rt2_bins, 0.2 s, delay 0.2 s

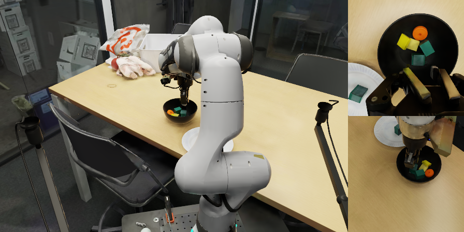R 651 -9 79, -2 0 -100, 96 -27 -2, 47. Camera -515 197 842, 81 -11 -57, -13 -99 -1

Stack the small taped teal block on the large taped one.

0 128 128 119 128 128 128 115
